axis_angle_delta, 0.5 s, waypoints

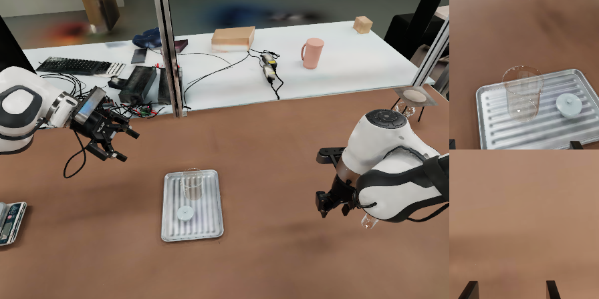R 350 -384 98, 0 0 -100, -10 -100 0, 58. L 613 151 199, -28 -74 -61, -93 36 0, 88. Camera 0 0 810, 67 -13 -73, -20 -98 0

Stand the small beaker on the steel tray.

right position: -3.5 -12.3 0.6; rotation: 0.38 -0.92 0.05 0.2
left position: 0.0 0.0 0.0; gripper: 8.8
